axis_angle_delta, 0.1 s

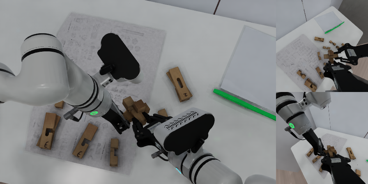R 322 18 188, 41 62 -67, 69 -69 -21, 19. L 315 62 182, 6 -26 -96, -67 -72 15, 19. Camera 157 -17 949, 28 7 -96, 26 -97 0

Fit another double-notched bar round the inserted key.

right position: 0.0 -0.3 -0.1; rotation: -0.59 0.78 -0.19 1.2; gripper: 0.0
left position: -0.1 -0.2 0.1; rotation: -0.85 0.03 -0.53 0.5; gripper: 0.0
